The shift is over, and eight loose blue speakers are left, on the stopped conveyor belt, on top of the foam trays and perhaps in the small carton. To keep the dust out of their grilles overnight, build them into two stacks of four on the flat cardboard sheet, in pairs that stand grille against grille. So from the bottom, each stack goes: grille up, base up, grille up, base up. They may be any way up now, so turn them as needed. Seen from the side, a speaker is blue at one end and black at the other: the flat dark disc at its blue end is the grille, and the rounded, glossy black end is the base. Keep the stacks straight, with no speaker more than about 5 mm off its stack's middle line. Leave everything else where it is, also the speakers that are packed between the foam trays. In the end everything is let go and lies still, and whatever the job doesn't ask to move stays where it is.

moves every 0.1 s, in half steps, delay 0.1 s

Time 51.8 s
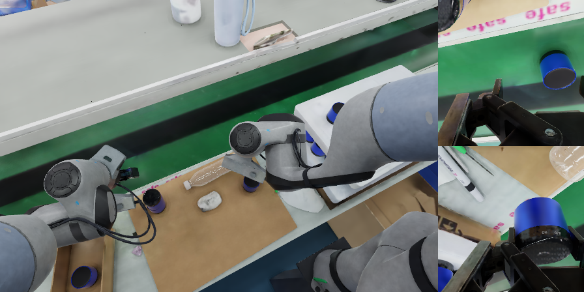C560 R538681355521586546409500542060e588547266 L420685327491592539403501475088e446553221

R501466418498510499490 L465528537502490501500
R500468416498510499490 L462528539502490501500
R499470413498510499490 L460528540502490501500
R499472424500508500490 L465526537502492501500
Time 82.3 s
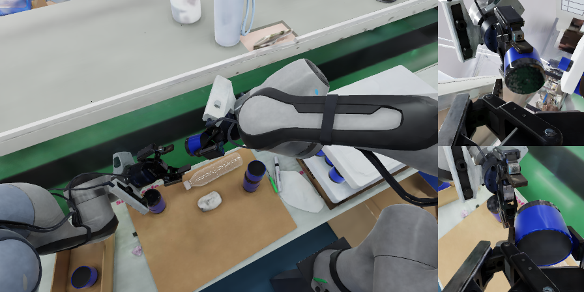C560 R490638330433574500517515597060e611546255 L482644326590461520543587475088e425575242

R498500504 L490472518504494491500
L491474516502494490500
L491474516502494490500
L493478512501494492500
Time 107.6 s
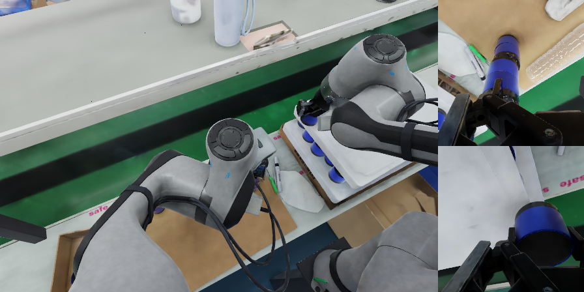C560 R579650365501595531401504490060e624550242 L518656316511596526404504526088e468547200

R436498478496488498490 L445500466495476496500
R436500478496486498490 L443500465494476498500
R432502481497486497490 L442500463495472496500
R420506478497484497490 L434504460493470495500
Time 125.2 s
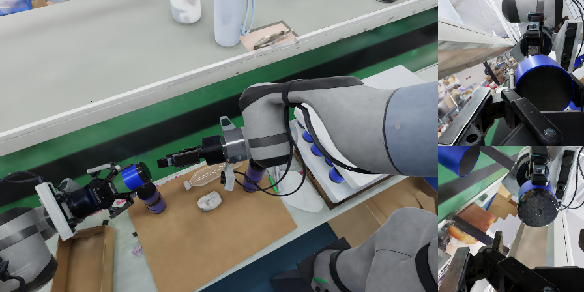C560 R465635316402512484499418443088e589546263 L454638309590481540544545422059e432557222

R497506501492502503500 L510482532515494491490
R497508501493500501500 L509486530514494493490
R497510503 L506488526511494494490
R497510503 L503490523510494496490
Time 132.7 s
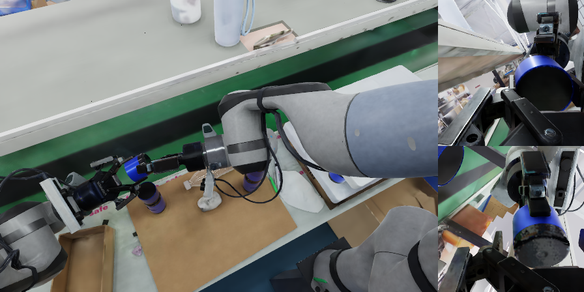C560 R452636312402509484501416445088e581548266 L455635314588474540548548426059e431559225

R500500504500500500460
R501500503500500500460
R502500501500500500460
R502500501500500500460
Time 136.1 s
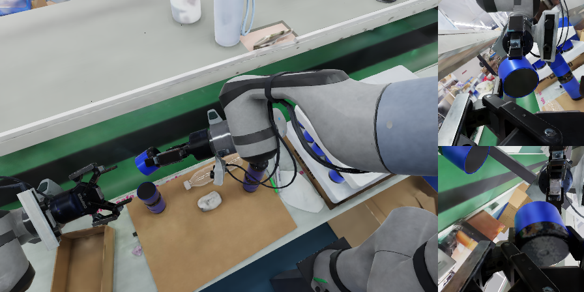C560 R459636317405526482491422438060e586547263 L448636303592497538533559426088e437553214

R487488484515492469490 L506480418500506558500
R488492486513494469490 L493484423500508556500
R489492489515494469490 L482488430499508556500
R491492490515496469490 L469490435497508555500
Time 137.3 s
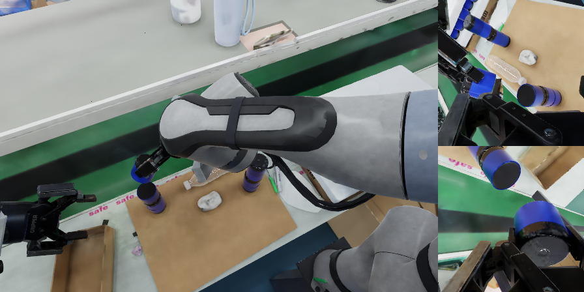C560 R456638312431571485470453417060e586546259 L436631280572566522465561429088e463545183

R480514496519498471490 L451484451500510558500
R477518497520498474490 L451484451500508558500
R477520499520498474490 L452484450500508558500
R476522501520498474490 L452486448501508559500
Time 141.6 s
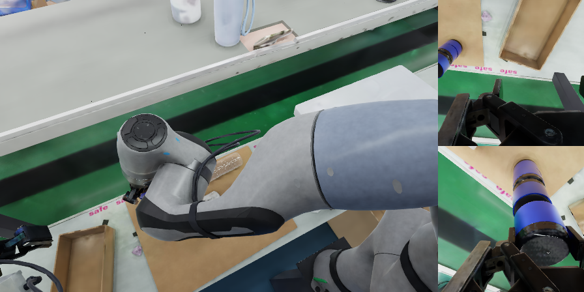C560 R450657308471595511465500407060e571550264 L410626261491599514417501444088e493559159

R497512503
R497516503
R497518501
R497518501
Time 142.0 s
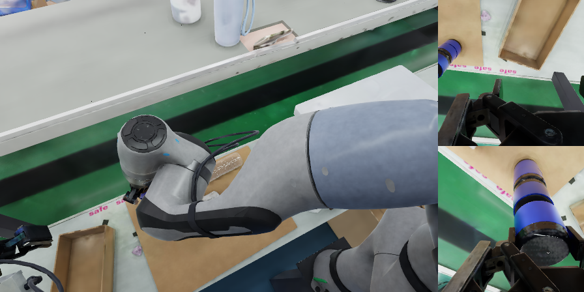C560 R450659309471595511464500407060e570551264 L410626261491599514417500444088e493559159

R497518501
R500518500
R500518500
R502512501
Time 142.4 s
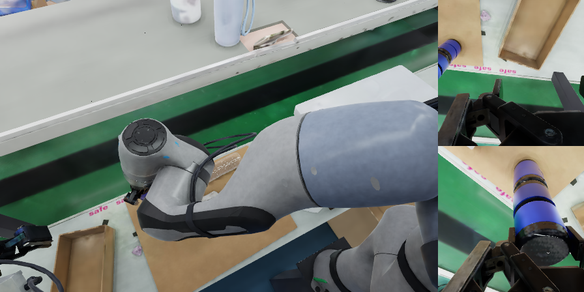C560 R449661309471595511464500407060e568551265 L410626260491599514417500444088e493559159

R503506499
R504502500
R504500500
R504498500
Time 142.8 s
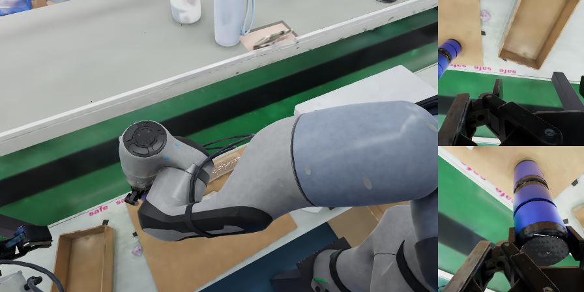C560 R449663309471595511464500407060e567552266 L410626260491599514417500444088e493559159

R504498500
R503498499
R503498497
R503498497
R504498500
R504498500
R504498500
R504498500
R504498500
R504498500
R504498500
R504498500
R504498500
R504498500
R504500500
R504498500
R505500498
R505500498
R505498498
R505500498
R505500498
R505500498
R505500498
R505500498
R505500498
R503498497
R503498499
R503496499
R503496499
R503496499
R503496499
R503496499
R503496499
R503498499
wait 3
R503500499498500499529
R501498498498500499529
R500498500500500500529
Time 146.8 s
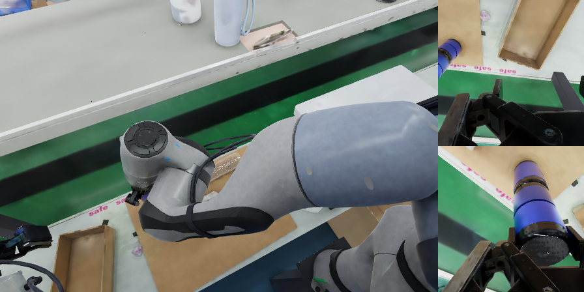C560 R449663309471595511464500407063e568552265 L410626260490599514417500444088e493559159

R500500500498500499522
R503502499498500499510
hold
R503504499
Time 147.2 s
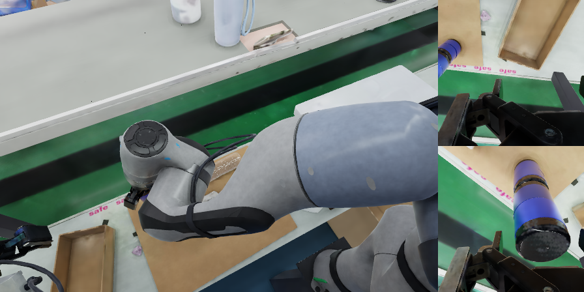C560 R449662309471595511464500407088e568551265 L410626260490599514417500444088e493559159

R503504499
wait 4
R504482500
R507464499
R524434504499502497500
R540410508497504497500
R560410516497508497500
R572420524497508497500
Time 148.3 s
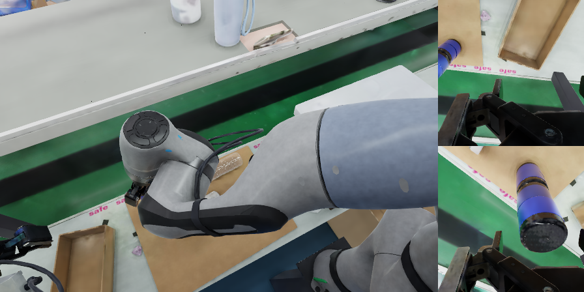C560 R453655310472595511462500407088e573550263 L410626260490599514417500444088e493559159

R578440526497508497500
R585456524495510496500
R586464523495510496500
R584466522495510496500
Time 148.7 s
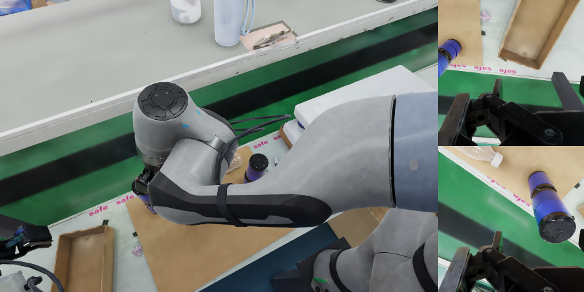C560 R464645314475596512457500410088e583547259 L410626260490599514417500444088e493559159

R585464520495510496500
R585460520494510498500
R584460517496510498500
R586460516496510498500
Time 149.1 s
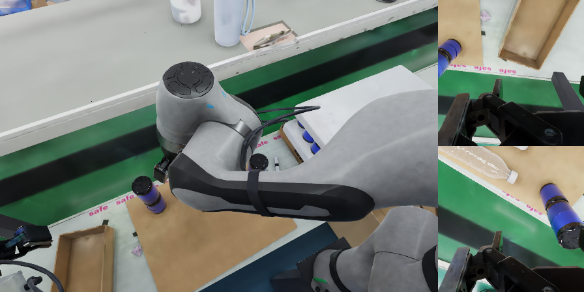C560 R477640318478597511451499413088e592545255 L410626260490599514417500444088e493559159

R589462515497512497500
R587464514497510497500
R586464516497512497500
R588464517500512496500
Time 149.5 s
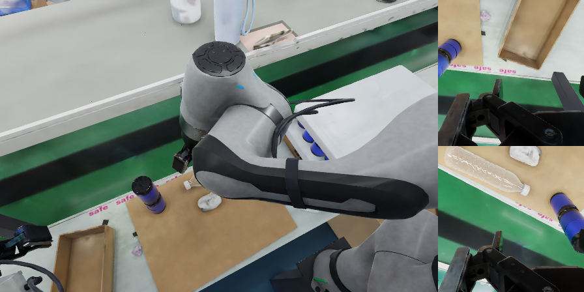C560 R490635321481598510445498417088e600545251 L410626260490599514417500444088e493559159

R584468517500512496500
R562474513502508496500
R554478511503506497500
R547480511503506497500
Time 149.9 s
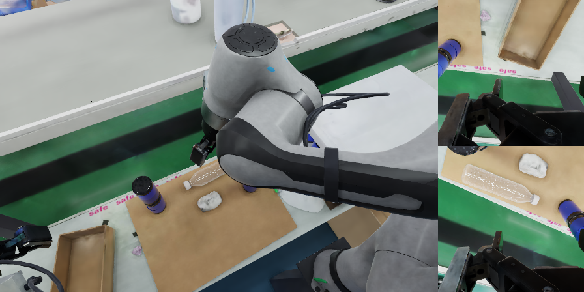C560 R500631322483598509440497420088e607546247 L410626260490599514417500444088e493559159

R546482515504506495500
R543482516504506495500
R537484515504506495500
R531486513504504495500
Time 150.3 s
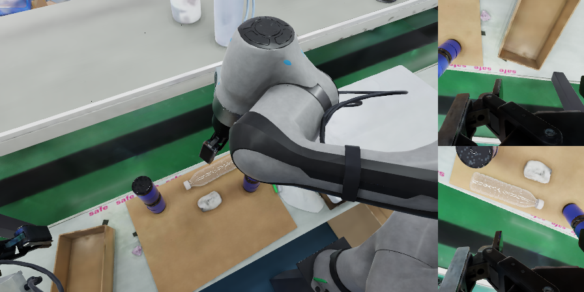C560 R506629323484598509438497421088e611547244 L410626260490599514417500444088e493559159

R529486514505504498500
R527486513505504498500e508504482
R527486513505504498500e508504482
R526486511504504495500
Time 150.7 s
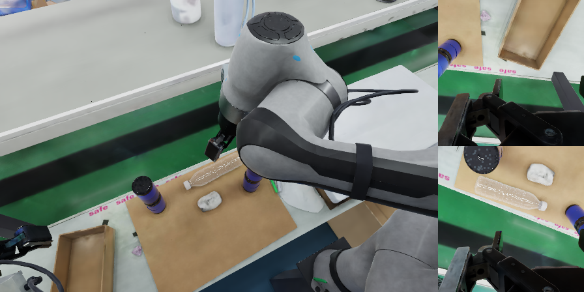C560 R509628323485598509437498423088e612547243 L410626260490599514417500444088e493559159

R518488508
R510490506
R506492507
R504492506
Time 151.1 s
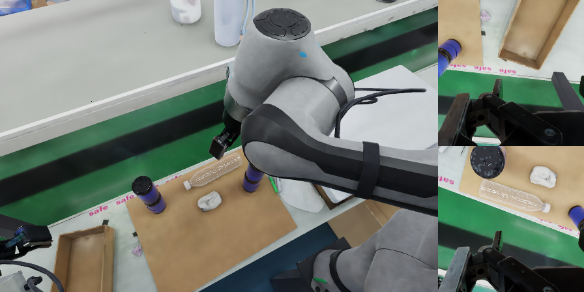C560 R512627324486599509435498424088e613547242 L410626260490599514417500444088e493559159

R504492506
R503492508
R503492508
R503492508
R503492508
R503492508
R504492506
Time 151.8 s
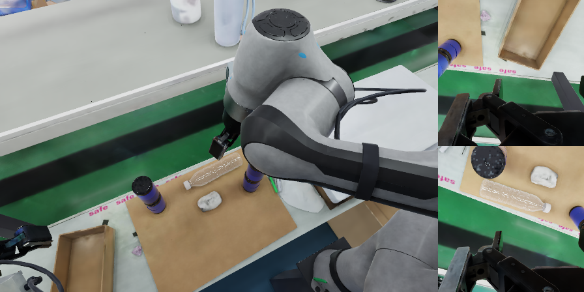C560 R512627324486599510436499423088e613547242 L410626260490599514417500444088e493559159

R502494505
R501494503
R499496502
hold
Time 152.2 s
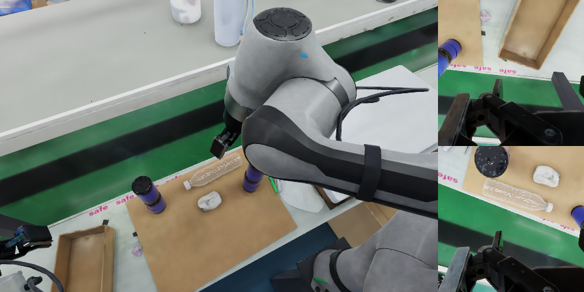C560 R512626324487599511436500423088e613548241 L410626260490599514417500444088e493559159

hold
hold
hold
hold
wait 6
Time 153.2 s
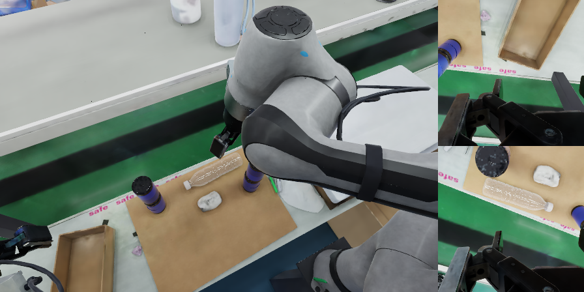C560 R512626325487599511436500423088e613548241 L410626260490599514417500444088e493559159

hold
hold
hold
hold
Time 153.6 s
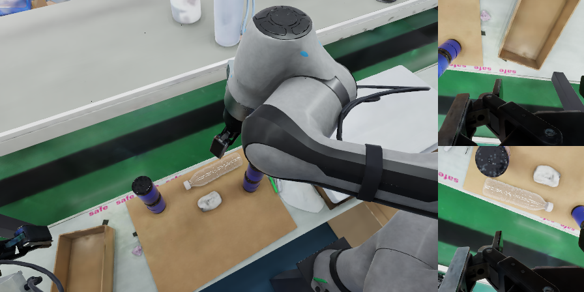C560 R512626325487599511436500423088e613548241 L410626260490599514417500444088e493559159

hold
hold
hold
hold
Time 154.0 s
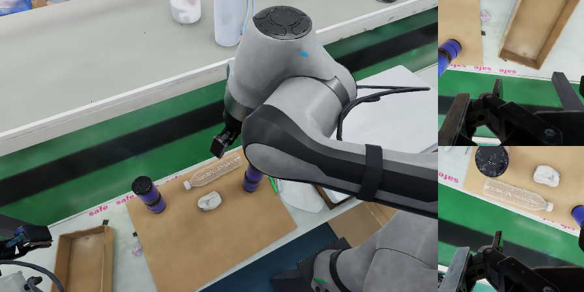C560 R512626324487599511436500423088e613548241 L410626260490599514417500444088e493559159

hold
hold
hold
hold
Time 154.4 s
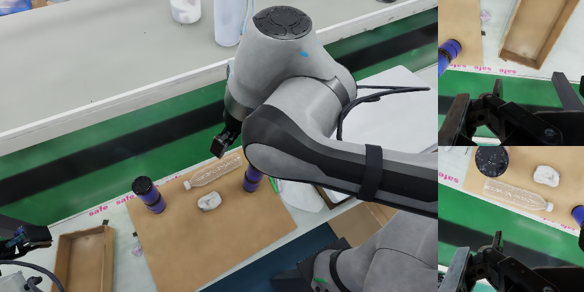C560 R512626324487599511436500423088e613548241 L410626260490599514417500444088e493559159

done
